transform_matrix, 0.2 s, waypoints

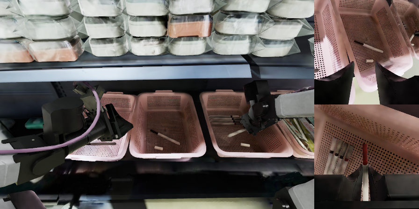R 323 -363 41, 46 -49 -74, -88 -36 -31, 10. L 252 109 145, 79 -53 -32, -35 -81 48, 38. Camera -94 5 532, 76 0 -65, -1 -100 -1
right matrix: 0.120 -0.879 0.462 0.323 -0.795 -0.363 -0.486 -0.363 0.595 -0.309 -0.742 0.041; gripper: 0.010
left matrix: 0.509 -0.345 0.788 0.252 0.269 -0.806 -0.527 0.109 0.817 0.480 -0.318 0.145; gripper: 0.038

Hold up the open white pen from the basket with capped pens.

right matrix: 0.091 -0.779 0.621 0.310 -0.816 -0.416 -0.402 -0.344 0.571 -0.469 -0.673 0.065; gripper: 0.000
left matrix: 0.551 -0.387 0.739 0.243 0.283 -0.747 -0.601 0.083 0.785 0.541 -0.302 0.139
